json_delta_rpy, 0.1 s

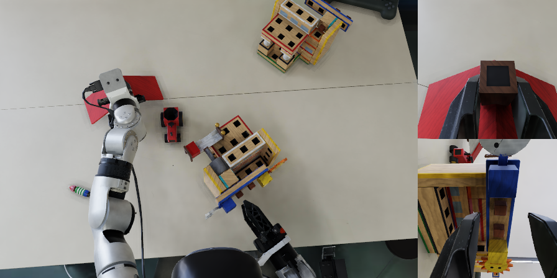R 183 -75 131, 86 51 -2, 2 0 100, 44. L 501 199 101, 82 26 -50, 30 -95 -1, 24. Camera 69 12 950, 31 -2 -95, -8 -100 0

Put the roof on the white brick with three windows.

{"left": {"position": {"x": 2.0, "y": 7.4, "z": 3.4}, "rotation": {"roll": -0.4, "pitch": -0.8, "yaw": -1.2}, "grip": 0.12}}
